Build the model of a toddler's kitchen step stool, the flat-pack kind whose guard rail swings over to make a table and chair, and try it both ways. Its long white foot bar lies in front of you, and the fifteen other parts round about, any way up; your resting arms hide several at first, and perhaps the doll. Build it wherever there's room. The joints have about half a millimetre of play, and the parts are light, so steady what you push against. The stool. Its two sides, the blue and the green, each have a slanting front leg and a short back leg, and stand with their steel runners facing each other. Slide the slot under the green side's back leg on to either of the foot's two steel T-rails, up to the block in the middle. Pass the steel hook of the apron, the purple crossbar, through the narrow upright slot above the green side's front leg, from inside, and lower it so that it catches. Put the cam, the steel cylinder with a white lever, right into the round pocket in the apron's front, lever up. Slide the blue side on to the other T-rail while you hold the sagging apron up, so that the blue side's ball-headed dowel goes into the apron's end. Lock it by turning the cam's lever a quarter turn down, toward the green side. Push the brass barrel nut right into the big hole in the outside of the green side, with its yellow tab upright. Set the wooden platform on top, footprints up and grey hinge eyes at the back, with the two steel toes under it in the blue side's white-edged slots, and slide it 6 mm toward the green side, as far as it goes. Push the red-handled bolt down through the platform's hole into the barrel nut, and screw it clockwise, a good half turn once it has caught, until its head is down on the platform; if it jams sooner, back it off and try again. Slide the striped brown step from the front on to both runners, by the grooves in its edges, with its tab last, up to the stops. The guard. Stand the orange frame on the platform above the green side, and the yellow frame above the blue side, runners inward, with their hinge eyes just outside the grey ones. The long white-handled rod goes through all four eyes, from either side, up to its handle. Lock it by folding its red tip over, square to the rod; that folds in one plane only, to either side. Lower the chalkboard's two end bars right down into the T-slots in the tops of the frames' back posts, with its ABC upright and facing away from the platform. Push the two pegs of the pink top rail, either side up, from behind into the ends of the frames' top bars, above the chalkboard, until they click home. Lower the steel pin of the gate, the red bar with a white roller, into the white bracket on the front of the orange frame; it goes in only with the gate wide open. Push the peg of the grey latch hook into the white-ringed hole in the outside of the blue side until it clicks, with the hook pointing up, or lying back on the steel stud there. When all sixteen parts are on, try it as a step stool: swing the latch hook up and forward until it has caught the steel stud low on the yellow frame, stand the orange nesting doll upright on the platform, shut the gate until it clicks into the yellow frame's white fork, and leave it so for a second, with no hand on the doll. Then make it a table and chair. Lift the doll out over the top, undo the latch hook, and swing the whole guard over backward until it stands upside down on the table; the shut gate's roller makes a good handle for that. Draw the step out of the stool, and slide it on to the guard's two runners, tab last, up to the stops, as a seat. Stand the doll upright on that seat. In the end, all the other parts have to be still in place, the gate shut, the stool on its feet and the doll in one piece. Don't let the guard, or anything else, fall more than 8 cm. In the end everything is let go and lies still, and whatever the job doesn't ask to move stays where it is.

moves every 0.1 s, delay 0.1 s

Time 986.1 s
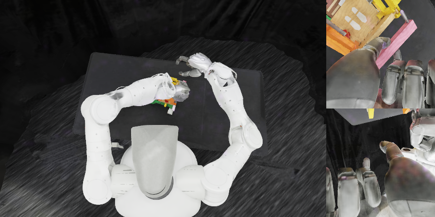C572 R519740386429569513529545415040e590732291 L523767365520576562595500469017e437683311

R497505502
R497504502501499498500
R497504502e500494503
R498504501500499499500e500493503
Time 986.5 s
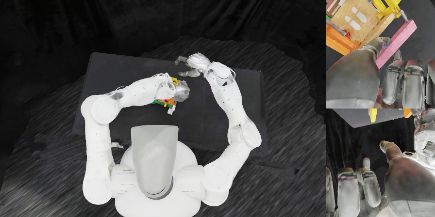C572 R518742387431571512531545416040e589732292 L523767365520576562595500469017e437683311

R499503501
R498502501500499499500
R498503501
R498503501
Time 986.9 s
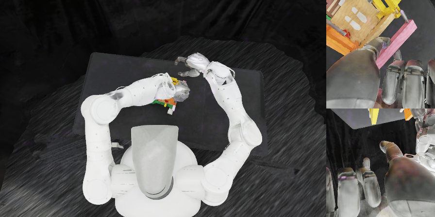C572 R518744387432572512532544416040e589730293 L523767365520576562595500469017e437683311

R498503501501499499500
R498504501
R498503501
R498503500500500499500e500495502
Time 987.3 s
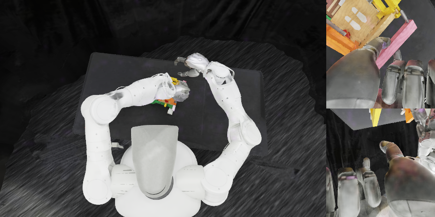C572 R517745388432573512533544417040e588730294 L523767365520576562595500469017e437683311

R498503500e501494502
R499502502500499499500
R499503501
R498502500
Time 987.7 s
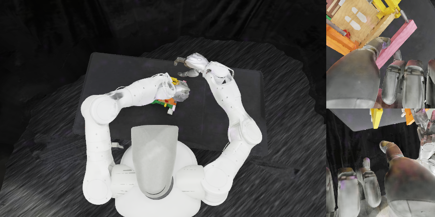C572 R517746388433573511535544417040e589729295 L523767365520576562595500469017e437683311

hold
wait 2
L498500500
L497500501500500499490
L498500501
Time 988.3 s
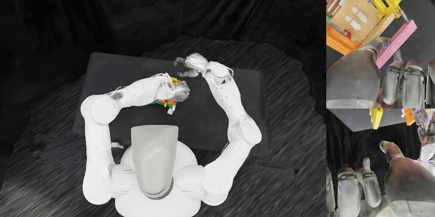C572 R517747388433574511535544417040e588729295 L522767365520576562595500469017e437683311

L498501501
L497501501499501499490
L497500501
hold
